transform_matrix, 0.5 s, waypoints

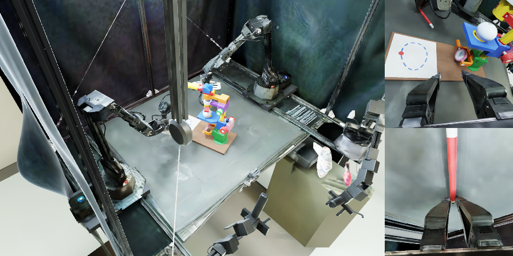R 213 -212 23, 19 -16 -97, 68 74 2, 7. L 44 88 102, 2 -88 -47, -87 -25 42, 38. Camera -682 661 1017, 54 -46 -71, -66 -75 0
right matrix: -0.711 0.676 0.194 0.213 0.658 0.737 -0.156 -0.212 -0.249 0.017 -0.968 0.023; gripper: 0.007
left matrix: 0.489 -0.872 0.022 0.044 -0.398 -0.246 -0.884 0.088 0.776 0.423 -0.467 0.102; gripper: 0.038

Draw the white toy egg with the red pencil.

right matrix: -0.716 0.670 0.194 0.215 0.649 0.742 -0.168 -0.214 -0.257 0.005 -0.967 0.016; gripper: 0.000
left matrix: 0.490 -0.871 0.022 0.044 -0.398 -0.246 -0.884 0.088 0.775 0.425 -0.468 0.101
